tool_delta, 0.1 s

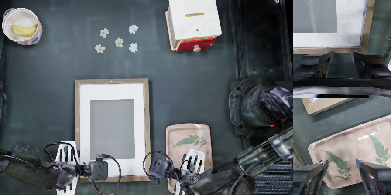R 148 750 -120, 1 100 1, 32 -1 95, 51. L -191 772 -99, 1 100 -1, 2 -1 -100, 37. Camera 810, 4 99 14, 100 -4 0

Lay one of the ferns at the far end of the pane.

R477489499501500483501 L499499503500499500499
